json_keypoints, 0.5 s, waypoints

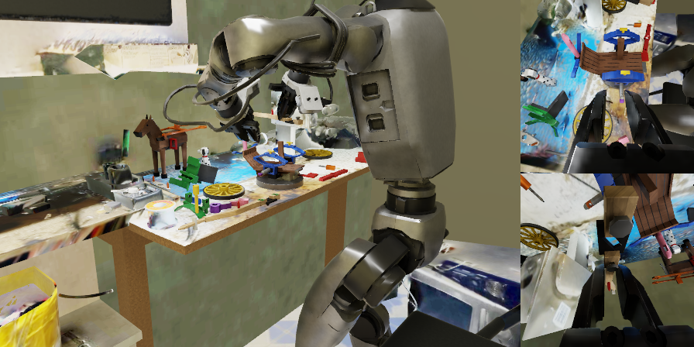R 266 -33 142, 47 -10 -88, 31 95 5, 12. L 221 127 120, 15 -70 -70, -98 -21 1, 22. Camera -363 749 302, 64 -71 -29, -74 -67 0
{"right": {"points": [210.2, -20.4, 247.3, 261.4, -48.0, 141.1, 271.4, -17.7, 142.8]}, "left": {"points": [203.5, 211.4, 203.6, 200.6, 122.6, 120.2, 241.4, 131.4, 119.9]}}

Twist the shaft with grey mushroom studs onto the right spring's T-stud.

{"right": {"points": [209.3, -15.2, 231.0, 261.9, -39.0, 125.3, 268.9, -20.3, 126.5]}, "left": {"points": [203.6, 211.4, 203.5, 200.6, 122.6, 120.2, 241.3, 131.3, 119.9]}}
